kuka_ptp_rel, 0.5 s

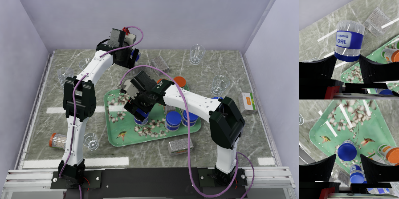R joints 49 108 87 -40 -5 -10, 280 36 105, 25 43 -87, 87 -49 1, 86. L joints -19 132 120 -37 6 5, 547 111 111, 58 -30 -76, -44 -90 2, 71. Camera -180 23 962, 51 -2 -86, -2 -100 2

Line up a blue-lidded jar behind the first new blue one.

R: PTP_REL {A1 0.00, A2 0.54, A3 -1.43, A4 1.96, A5 0.00, A6 0.00}
R: GRIP(86.4)
L: PTP_REL {A1 -0.07, A2 -0.16, A3 -1.88, A4 1.90, A5 0.08, A6 0.47}
L: GRIP(30.6)
